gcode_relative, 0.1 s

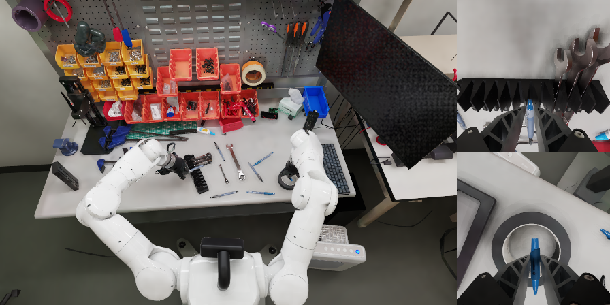R 510 -290 55, -1 0 -100, -56 83 0, 11. L 505 209 63, 22 -41 -89, 89 46 0, 9. Camera -103 -26 1216, 53 3 -85, 6 -100 0

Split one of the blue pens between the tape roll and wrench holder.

T1 G91 G1 X0.1 Y-1.6 Z-1.5 A0.1 B0.0 C1.1 S0.0
T2 G91 G1 X-0.3 Y1.8 Z-1.0 A0.0 B0.0 C0.0 S0.0
